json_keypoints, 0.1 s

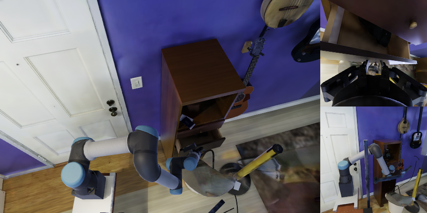R 728 248 -140, 33 57 -75, 82 22 53, 33. Camera 446 -258 1325, 1 51 -86, 100 -1 0
{"arm": {"points": [688.4, 179.6, -50.0, 706.7, 242.6, -153.9, 750.1, 254.3, -125.6]}}

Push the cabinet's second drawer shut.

{"arm": {"points": [680.2, 204.3, -56.8, 697.0, 271.5, -158.4, 740.0, 283.3, -129.6]}}
